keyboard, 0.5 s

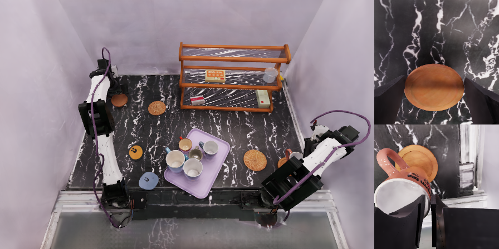R 472 831 322, 7 93 36, 98 0 -20, 6. L -408 883 742, -8 87 49, 98 -1 17, 87. Camera 942, -2 85 52, 100 3 0

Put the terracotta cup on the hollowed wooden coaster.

R> d1 x6 L> x6
